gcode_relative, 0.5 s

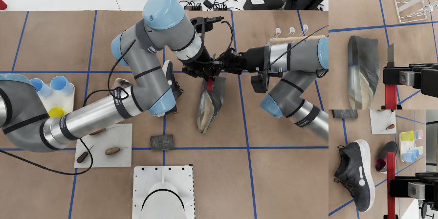R 469 -180 299, 21 80 -57, 10 56 82, 10. L 418 -162 305, -9 -53 -84, -20 -82 54, 19. Camera 150 0 859, 27 -1 -96, -1 -100 1

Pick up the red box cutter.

T1 G91 G1 X-0.4 Y0.9 Z-0.1 A0.0 B0.0 C0.0 S0.1
T2 G91 G1 X0.1 Y0.6 Z0.2 A-0.3 B0.0 C0.1 S39.6
